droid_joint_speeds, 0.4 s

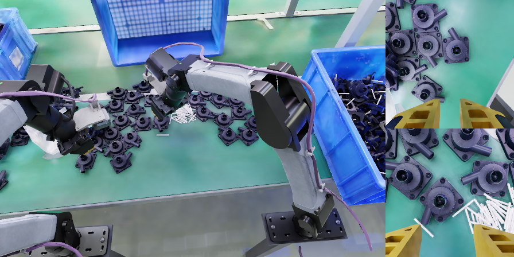R joints 44 126 103 -43 0 5, 371 51 89, 29 28 -91, 64 -77 -3, 42. L joints -5 71 58 -67 14 55, 219 249 154, 14 -26 -96, -89 -47 0, 13. Camera -126 -2 719, 55 -4 -84, -7 -100 0

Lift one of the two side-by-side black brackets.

[-0.01, 0.00, 0.01, 0.00, -0.01, 0.00, 0.56, 0.00, 0.00, 0.00, 0.00, 0.00, 0.00, 0.85]
